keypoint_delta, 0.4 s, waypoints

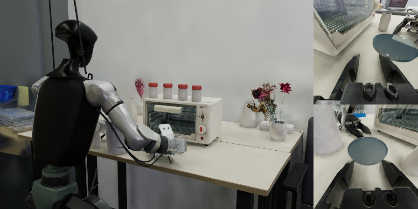R -1 402 1180, -45 35 82, 88 3 47, 60. L -69 400 1306, 93 34 -12, -13 -1 -99, 41. Camera 412, 0 18 98, 100 0 0

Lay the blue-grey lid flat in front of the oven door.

R504498498499500498489497497 L498501501496502491500503500
